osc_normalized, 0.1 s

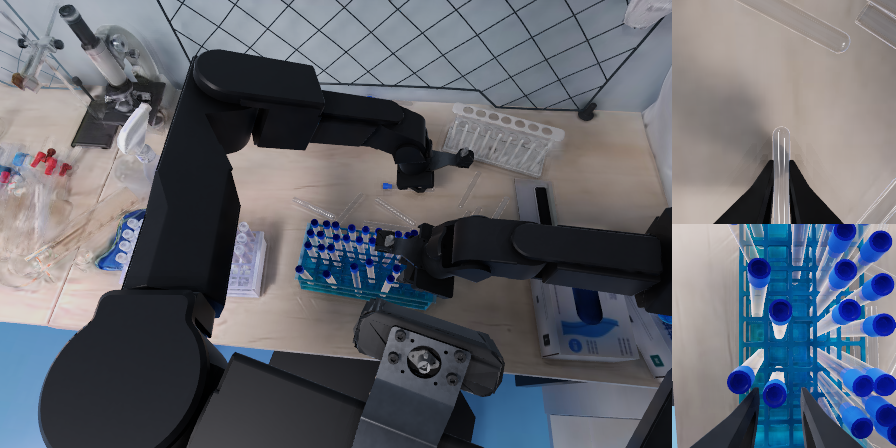R 380 16 98, -4 44 -90, 99 15 3, 29. L 599 30 15, 6 -27 -96, -97 -23 0, 10. Base. Camera 160 35 722, 39 17 -91, 33 -94 -4

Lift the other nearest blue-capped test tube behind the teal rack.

[0.000, 0.000, 0.000, -0.004, 0.000, 0.000, 0.41, 0.000, 0.000, 0.000, 0.000, 0.000, 0.000, 1.00, 0.000, 0.000, 0.000]
